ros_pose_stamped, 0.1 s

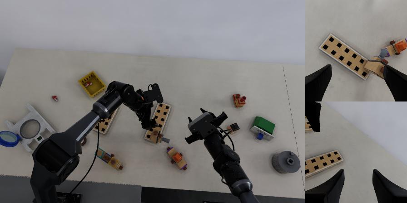R 344 -190 199, 78 33 -53, 54 -77 34, 49. L 354 -22 156, 0 -45 -90, -95 -27 13, 87. Camera 71 -36 966, 39 2 -92, 6 -100 0
right_pose: {position: {x: 0.3436, y: -0.1904, z: 0.1987}, orientation: {x: 0.805, y: 0.340, z: 0.486, w: 0.003}}
right_gripper: {position: 0.0486}
left_pose: {position: {x: 0.3539, y: -0.0223, z: 0.1560}, orientation: {x: 0.787, y: -0.574, z: 0.136, w: 0.184}}
left_gripper: {position: 0.0869}

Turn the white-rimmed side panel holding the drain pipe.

right_pose: {position: {x: 0.3142, y: -0.2246, z: 0.2150}, orientation: {x: 0.867, y: 0.200, z: 0.456, w: 0.009}}
right_gripper: {position: 0.0497}
left_pose: {position: {x: 0.3716, y: -0.0353, z: 0.1433}, orientation: {x: 0.874, y: -0.447, z: 0.131, w: 0.137}}
left_gripper: {position: 0.0878}
